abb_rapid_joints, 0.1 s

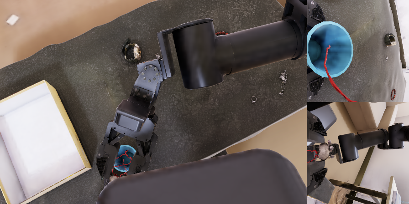R joints -60 -41 82 -122 -36 14 57, 167 92 320, -61 64 -46, 72 70 2, 35. L joints 40 22 -19 -106 -4 1 -7, 223 74 29, 68 -48 -56, -58 -81 0, 64. Camera 158 11 928, 21 -10 -97, -44 -90 0
T_ROB_R: MoveAbsJ [-60.4,-40.8,82.1,-121.6,-36.1,14.5,57.4], vmax, fine, tool0;
T_ROB_R: g_MoveTo 35.0;
T_ROB_L: MoveAbsJ [39.7,21.7,-19.3,-105.9,-3.7,0.5,-6.8], vmax, fine, tool0;
T_ROB_L: g_MoveTo 63.9;

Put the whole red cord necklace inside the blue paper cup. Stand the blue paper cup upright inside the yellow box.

T_ROB_R: MoveAbsJ [-57.4,-38.5,84.4,-115.4,-32.3,9.7,58.0], vmax, fine, tool0;
T_ROB_R: g_MoveTo 19.8;
T_ROB_L: g_MoveTo 51.7;
